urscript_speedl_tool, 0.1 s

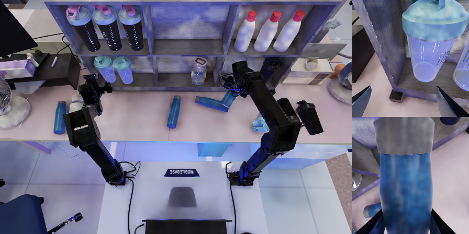R 298 767 571, 15 86 49, 85 14 -51, 51. L -435 816 645, -17 34 92, 98 3 17, 86. Camera 952, 0 88 47, 100 1 0

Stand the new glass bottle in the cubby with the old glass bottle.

speedl(in_tool([0.027, -0.112, -0.091, 0.23, 0.49, -0.21]), a=5) # right
rq_move(224) # right
speedl(in_tool([-0.025, -0.056, -0.032, 0.04, -0.50, 0.02]), a=5) # left
rq_move(0) # left
